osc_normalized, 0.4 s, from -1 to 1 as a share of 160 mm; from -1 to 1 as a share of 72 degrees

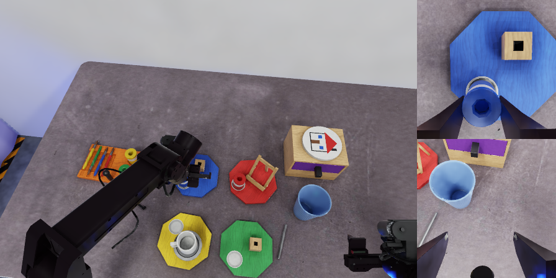R 294 -314 200, 57 8 -82, 14 -99 0, 69. L 440 113 58, 28 -2 -96, 0 -100 2, 36. Camera 152 -4 782, 51 7 -86, 12 -99 -1

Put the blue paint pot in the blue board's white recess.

[0.000, 0.000, 0.000, 0.000, 0.000, 0.000, -0.55, 0.004, -0.001, -0.062, 0.000, 0.000, 0.000, 0.45]
